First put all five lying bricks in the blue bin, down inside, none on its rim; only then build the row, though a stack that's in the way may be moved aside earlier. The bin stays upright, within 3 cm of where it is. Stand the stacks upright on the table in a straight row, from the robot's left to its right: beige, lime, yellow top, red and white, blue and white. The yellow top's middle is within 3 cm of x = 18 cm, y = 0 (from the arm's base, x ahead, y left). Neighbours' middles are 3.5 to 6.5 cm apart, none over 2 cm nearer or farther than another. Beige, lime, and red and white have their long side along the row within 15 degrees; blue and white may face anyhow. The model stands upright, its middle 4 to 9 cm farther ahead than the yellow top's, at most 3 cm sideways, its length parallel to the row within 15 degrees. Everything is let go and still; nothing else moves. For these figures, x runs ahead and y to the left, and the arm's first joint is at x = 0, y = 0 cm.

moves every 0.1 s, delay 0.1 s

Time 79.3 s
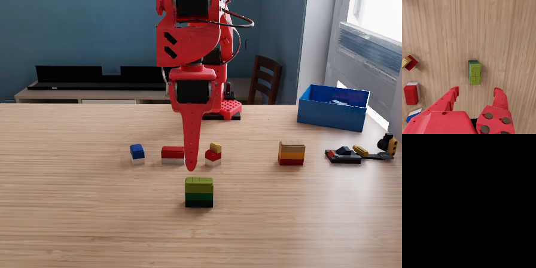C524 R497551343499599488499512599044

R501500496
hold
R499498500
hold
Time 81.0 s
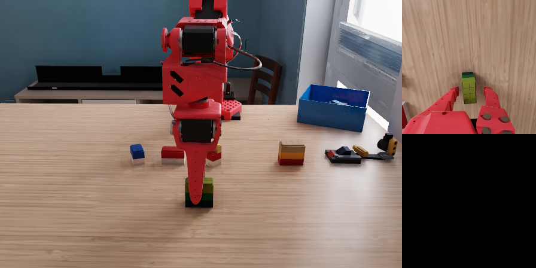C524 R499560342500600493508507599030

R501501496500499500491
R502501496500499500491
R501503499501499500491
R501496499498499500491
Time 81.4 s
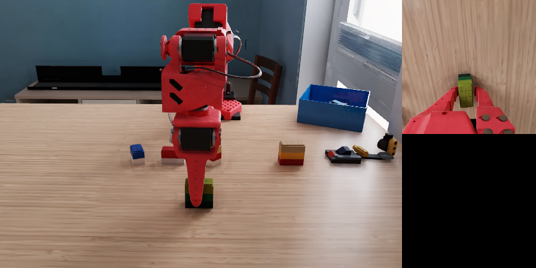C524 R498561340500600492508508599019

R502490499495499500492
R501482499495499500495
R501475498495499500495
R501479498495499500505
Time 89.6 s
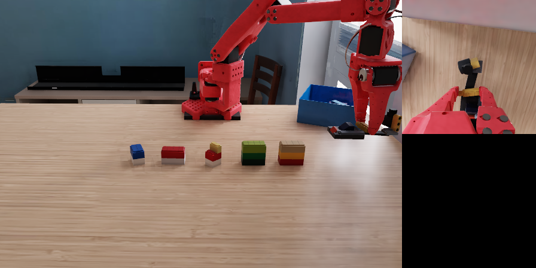C524 R556553372502600499490501599026

hold
hold
hold
R498496499
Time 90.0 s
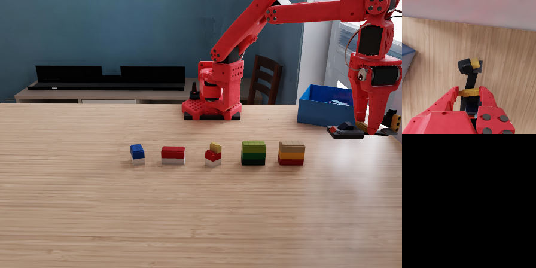C524 R556552371502600499490501600026

R498491498499499499500
R483492491
R466495485499501499500
R453496481
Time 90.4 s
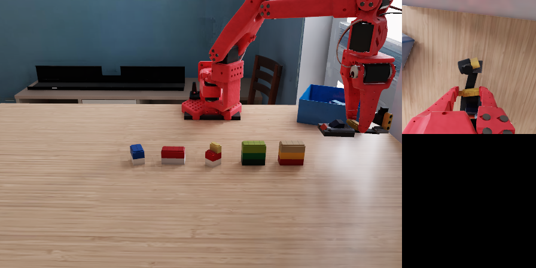C524 R550551369500600500491500600026

R446497479
R445497480499502499500
R448497480
R449499480
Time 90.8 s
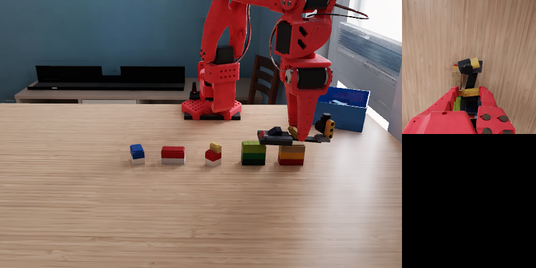C524 R528551361500600501493499600026

R448502480500502500500
R455511481499502500500
R463521483498502500500
R479524491
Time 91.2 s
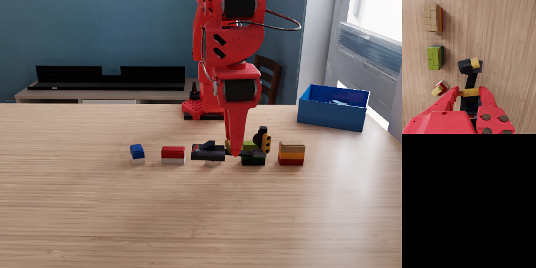C524 R507553353501600500494500600026

R492524499501500500500
R499518502
R500511501
R501504500
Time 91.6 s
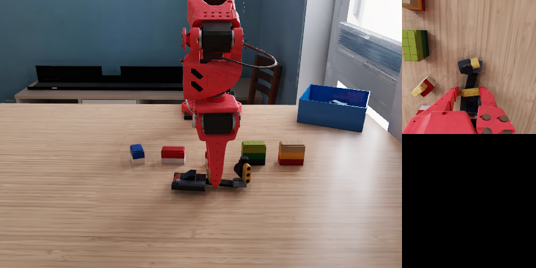C524 R504561351501600499495501600026

R500502500
hold
hold
R501500500499499500515
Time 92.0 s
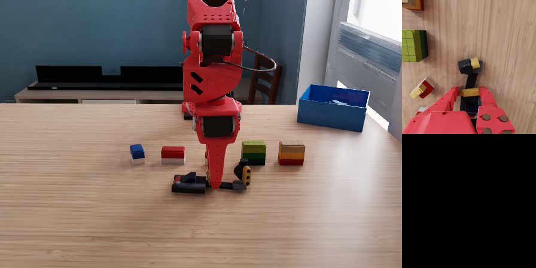C524 R504562351501600499495501600026

R501499499498499500515
R500499500499500500511
R500498502
R500492502499500500500
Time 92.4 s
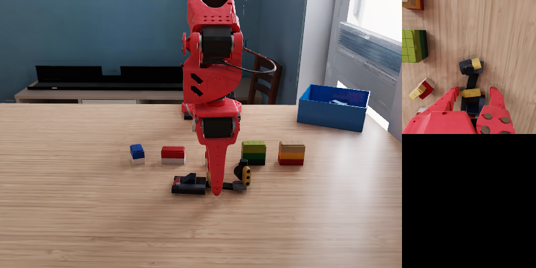C524 R504562352501600500495500600039

R500484501
R500473509490500500500
R501466518484500500500
R500464526477500500500
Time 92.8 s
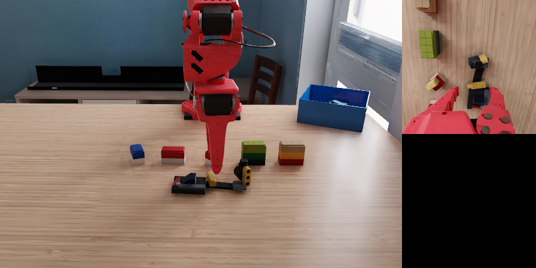C524 R504555355500600493495507600039

R501467531472500500500
R501474527477500500500
R500481521482500500500
R500490510491500500500
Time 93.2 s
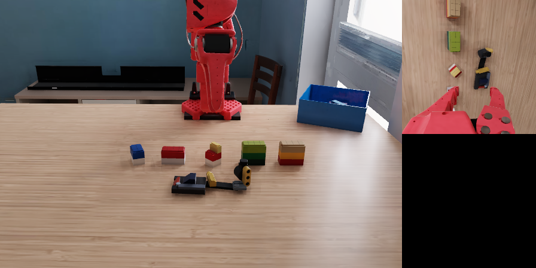C524 R504543366500592461495539592039

R500497504
hold
hold
hold
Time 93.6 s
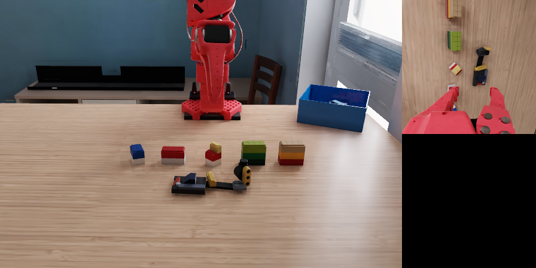C524 R504541367500590457495543590039

hold
hold
hold
hold
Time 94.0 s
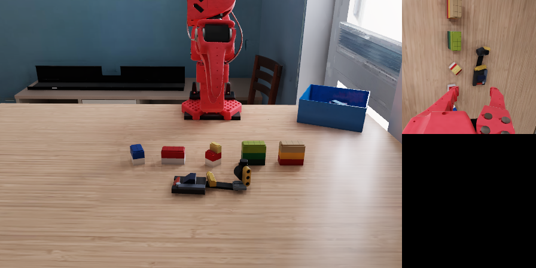C524 R504541367500590457495543590039

hold
hold
hold
hold
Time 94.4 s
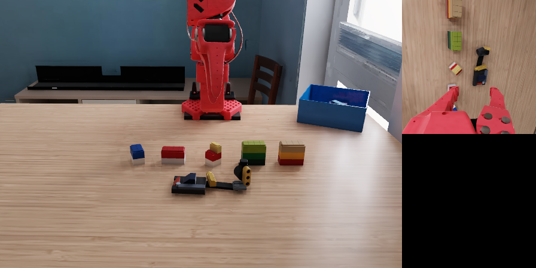C524 R504541368500590457495543590039

hold
hold
hold
hold
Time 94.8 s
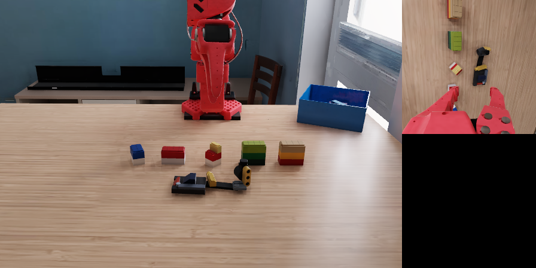C524 R504541368500590457495543590039

done
